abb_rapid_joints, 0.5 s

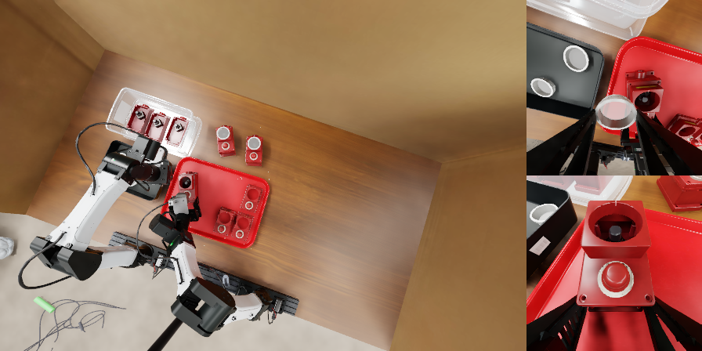R joints 68 121 68 -1 33 35, 258 163 24, 67 26 -70, 37 -93 0, 67. L joints 1 101 82 -71 -1 -17, 319 251 126, -1 0 -100, 30 -96 0, 52. Camera 365 -132 944, 10 4 -99, 34 -94 0
T_ROB_R: MoveAbsJ [67.8,120.9,68.3,-1.4,32.6,35.1], vmax, fine, tool0;
T_ROB_R: g_MoveTo 66.8;
T_ROB_L: MoveAbsJ [1.4,100.6,81.7,-71.4,-0.6,-17.0], vmax, fine, tool0;
T_ROB_L: g_MoveTo 52.3;

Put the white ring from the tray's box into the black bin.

T_ROB_R: g_MoveTo 25.6;
T_ROB_L: MoveAbsJ [13.9,102.1,77.2,-67.2,-0.7,8.2], vmax, fine, tool0;
T_ROB_L: g_MoveTo 45.6;
